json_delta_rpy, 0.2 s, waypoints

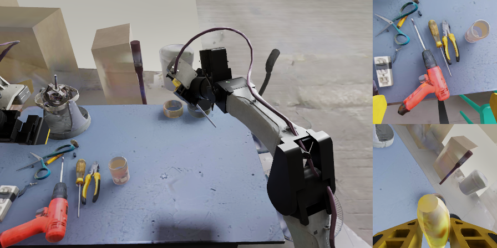R 563 19 278, 69 60 -41, 72 -47 52, 23. L 275 351 308, 45 -2 -89, 0 -100 2, 94. Camera -118 -51 709, 76 6 -65, 8 -100 0

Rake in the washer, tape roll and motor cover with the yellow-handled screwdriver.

{"right": {"position": {"x": 18.5, "y": -17.6, "z": 54.9}, "rotation": {"roll": 12.6, "pitch": -5.2, "yaw": -4.8}, "grip": 0.00}, "left": {"position": {"x": 0.0, "y": 0.0, "z": 0.1}}}
